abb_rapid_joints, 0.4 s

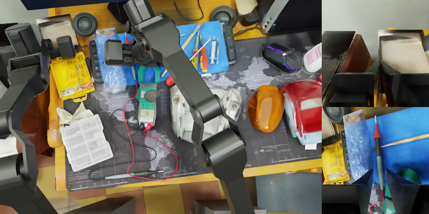R joints 26 142 131 -59 -14 25, 486 68 56, 19 36 -91, 9 -93 -35, 22. L joints 12 125 81 4 -6 4, 558 347 35, 72 27 -64, 25 -96 -12, 1. Camera 152 1 752, 27 -1 -96, -3 -100 0
T_ROB_R: MoveAbsJ [25.7,141.8,131.0,-59.4,-14.1,24.6], vmax, fine, tool0;
T_ROB_R: g_MoveTo 22.3;
T_ROB_L: MoveAbsJ [11.9,125.3,81.2,4.3,-6.5,3.8], vmax, fine, tool0;
T_ROB_L: g_MoveTo 1.0;

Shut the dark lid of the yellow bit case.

T_ROB_R: MoveAbsJ [25.5,138.2,129.1,-60.1,-14.6,24.4], vmax, fine, tool0;
T_ROB_R: g_MoveTo 32.1;
T_ROB_L: MoveAbsJ [11.7,123.8,65.4,35.1,-5.9,6.4], vmax, fine, tool0;
T_ROB_L: g_MoveTo 0.0;
